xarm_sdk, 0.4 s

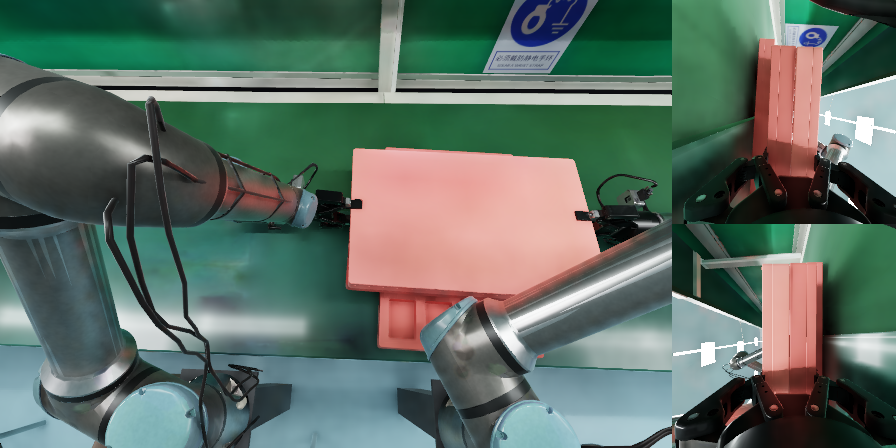R 410 -495 83, 4 100 -1, -2 -1 -100, 67. L 426 -25 82, -3 -100 0, 3 0 100, 67. Camera 77 -3 754, 43 4 -90, 4 -100 -3
right.set_servo_cartesian([410.4, -495.3, 82.6, -90.3, 1.4, -2.1])
right.set_gripper_position(646)
left.set_servo_cartesian([425.7, -25.3, 82.0, 89.8, 1.6, -1.9])
left.set_gripper_position(648)

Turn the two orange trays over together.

right.set_servo_cartesian([410.2, -494.9, 81.9, -90.2, 1.2, -2.1])
right.set_gripper_position(848)
left.set_servo_cartesian([424.9, -25.0, 80.1, 90.1, 1.7, -1.5])
left.set_gripper_position(850)
